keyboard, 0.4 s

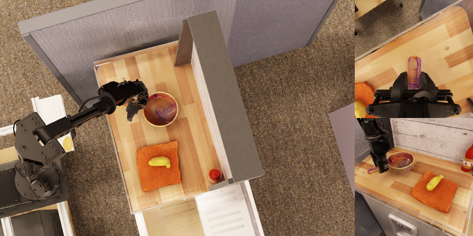R -109 1442 247, -3 100 -1, 21 2 98, 20. Camera 1488, 0 99 15, 100 0 0

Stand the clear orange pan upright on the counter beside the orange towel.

> a14 f7 s16 x20
